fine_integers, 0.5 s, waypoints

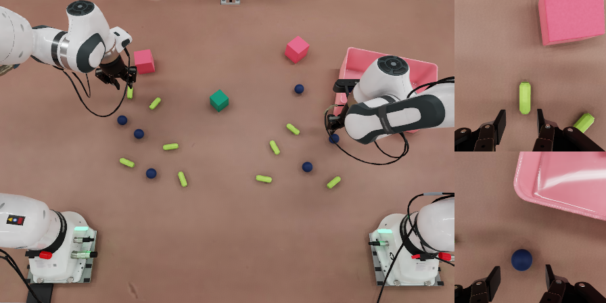R 337 -364 73, -2 1 -100, 2 -100 -1, 60. L 518 388 66, -1 -1 -100, 6 -100 1, 42. Camera -107 9 1032, 36 1 -93, 1 -100 0
33729,-36439,7294,-31341,-379,319,5952,51770,38816,6634,31272,907,-156,4227

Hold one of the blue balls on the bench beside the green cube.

33448,-36127,6227,-31421,-275,193,5990,52449,38731,5659,31430,866,23,4219
